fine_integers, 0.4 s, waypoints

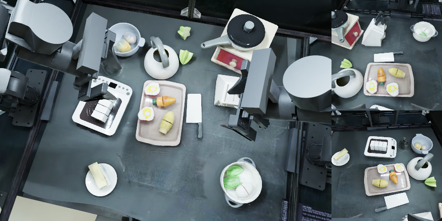R 25 -137 256, 7 75 -66, 100 -8 1, 74. L 39 134 244, 9 -73 -68, -99 -11 0, 74. Camera -114 -29 712, 23 6 -97, 20 -98 -1
2484,-13690,25579,-17938,-16677,-8230,7400,3851,13383,24375,18452,-16473,8102,7400

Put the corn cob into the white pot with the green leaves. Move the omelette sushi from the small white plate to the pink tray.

2509,-12481,24347,-17347,-18205,-8167,7400,847,13965,22833,18064,-17868,7716,7400
